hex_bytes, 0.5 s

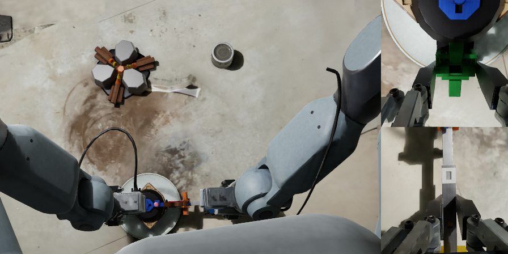R 75 1146 43, -19 98 -1, -4 0 100, 15. L -173 1149 31, 8 100 1, 5 0 -100, 42. Camera 1204, 0 98 20, 100 0 0

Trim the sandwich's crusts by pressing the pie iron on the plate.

7E4801883800800800FFF7FF804886800800800FFF
